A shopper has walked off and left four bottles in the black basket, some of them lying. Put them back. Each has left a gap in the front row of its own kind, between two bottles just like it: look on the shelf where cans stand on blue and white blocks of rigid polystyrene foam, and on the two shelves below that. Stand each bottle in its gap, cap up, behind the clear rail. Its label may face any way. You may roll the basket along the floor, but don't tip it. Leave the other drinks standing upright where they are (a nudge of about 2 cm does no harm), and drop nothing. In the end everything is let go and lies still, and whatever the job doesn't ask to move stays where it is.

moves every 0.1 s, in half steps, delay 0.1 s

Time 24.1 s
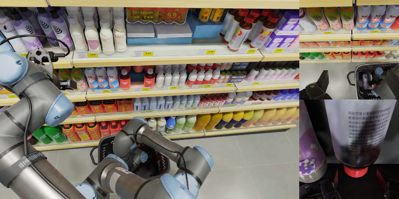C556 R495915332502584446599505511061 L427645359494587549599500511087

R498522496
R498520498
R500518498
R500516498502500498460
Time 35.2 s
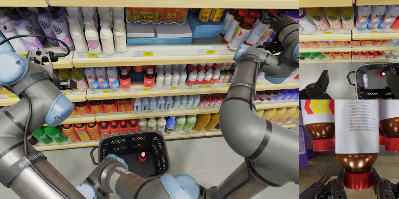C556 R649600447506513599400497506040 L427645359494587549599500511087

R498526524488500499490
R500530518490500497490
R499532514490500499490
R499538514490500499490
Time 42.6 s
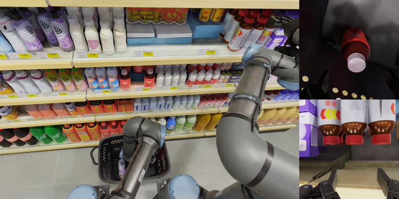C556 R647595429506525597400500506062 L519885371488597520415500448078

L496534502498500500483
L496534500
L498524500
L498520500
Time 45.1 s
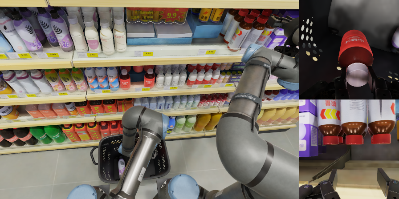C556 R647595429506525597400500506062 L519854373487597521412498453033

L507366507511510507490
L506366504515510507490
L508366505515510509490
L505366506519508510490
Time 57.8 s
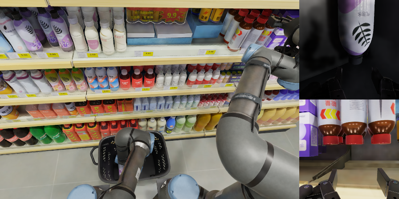C556 R647595429506525597400500506062 L474910371442581511418444486048

L496510498
hold
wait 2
L494508503500500498493
L486518505500500498493
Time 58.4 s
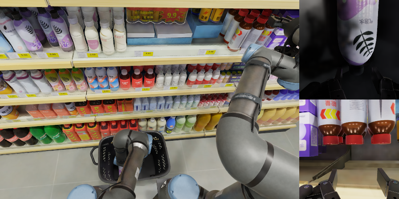C556 R647595429506525597400500506062 L472913369443581509418444486047

L479526506500498498494
L479528506
L479526506
L486518503
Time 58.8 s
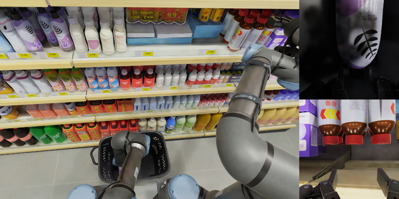C556 R647595429506525597400500506062 L469917370443582509418445485041

L490514501
L490514503
L492512501500500500460
L496506502500500500460
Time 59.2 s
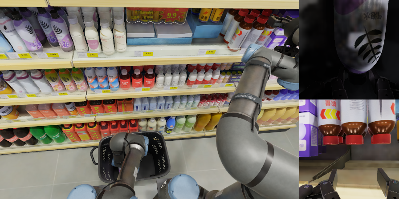C556 R647595429506525597400500506062 L467920371444582509418445485040

L500500500500500500461
L500500500500500500468
L500500500500500500469
L500500500500500500469
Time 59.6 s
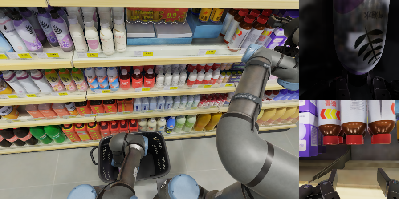C556 R647595429506525597400500506062 L466920371444582509418445485031

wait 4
L523460508501502494490
L549420516503502488490
L562382523503502482490
L558378527505500482490
L543374520506498480490
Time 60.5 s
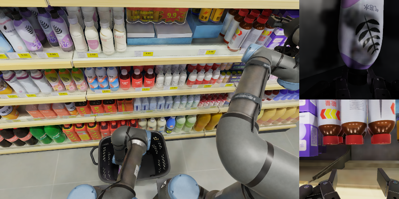C556 R647595429506525597400500506062 L474907373450586510414451485031

L535370519506496480490
L519368516506494478490
L511366517506494478490
L499366516506492478490
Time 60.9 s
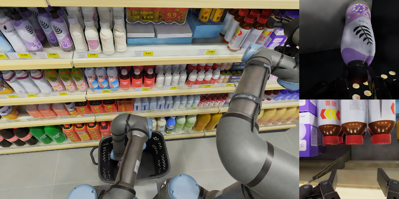C556 R647595429506525597400500506062 L480884375461591511409463482031

L493366515506492478490
L485366515508490481490
L481368514507492483490
L477368514509492485490
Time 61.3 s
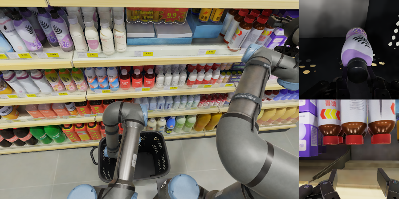C556 R647595429506525597400500506062 L478861376472595513406476476030

L475368512509494485490
L473368510511494487490
L471366510509494487490
L469368509511496491490
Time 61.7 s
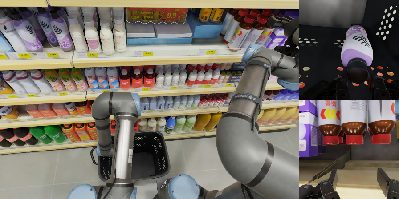C556 R647595429506525597400500506062 L474837378481597517405486471030

L469368509513496491490
L469370509514498495490
L467368509514498495490
L465368511516500497490
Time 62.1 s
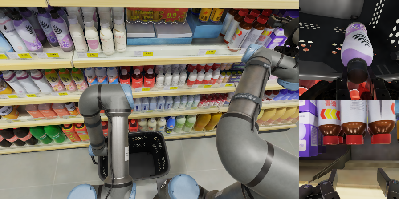C556 R647595429506525597400500506062 L468814378485596523405493468030

L465368511518500498490
L465368511520500500490
L465368509520500502490
L465368509522500504490
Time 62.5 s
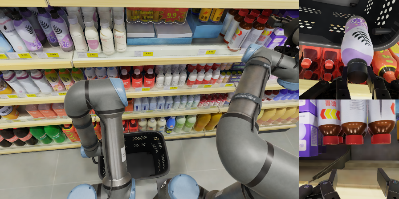C556 R647595429506525597400500506062 L462791380486593533405497468030

L465368509522500504490
L465368507524500504490
L465368505526500506490
L466368503527500508490
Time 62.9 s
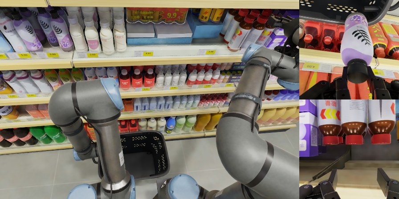C556 R647595429506525597400500506062 L456768381484588545405500468030

L466366503527500508490
L466366499527500508490
L466368497527500508490
L466370495529500508490
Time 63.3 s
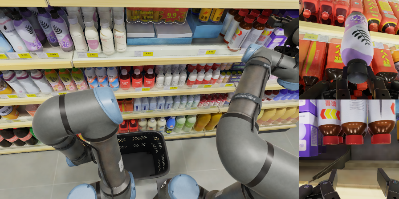C556 R647595429506525597400500506062 L450745381480578559405500468030

L464368497529502508490
L466368495531502509490
L464366495531500511490
L464368495533500511490
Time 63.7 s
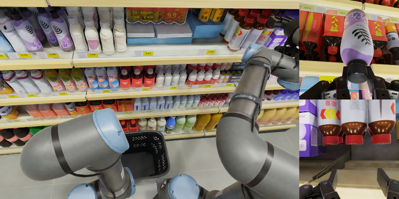C556 R647595429506525597400500506062 L444721380477565573405501469030

L462368497533500511490
L462370497533500511490
L464370497533498511490
L462370497535496513490
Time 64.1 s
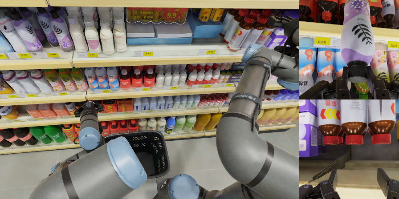C556 R647595429506525597400500506062 L438698379473547584405502469030

L462370497535496511490
L460366495537496513490
L460364493535498513490
L463366491533498515490
